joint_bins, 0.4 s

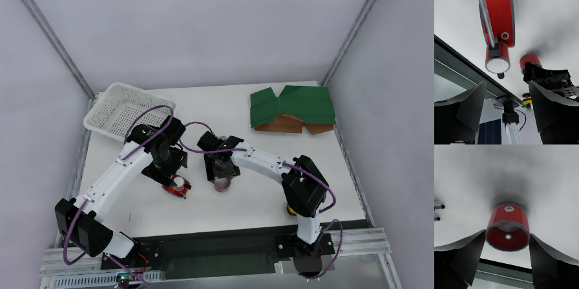R joints 47 111 84 -52 6 38, 257 -27 58, 19 7 -98, 15 -99 -4, 68. L joints -34 90 87 -83 -4 -95, 230 126 183, 9 0 -100, 87 -48 8, 70. Camera -85 13 959, 48 -3 -88, -6 -100 0

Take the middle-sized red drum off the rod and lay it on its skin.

128 128 128 128 128 128 75 129 128 128 128 129 129 190
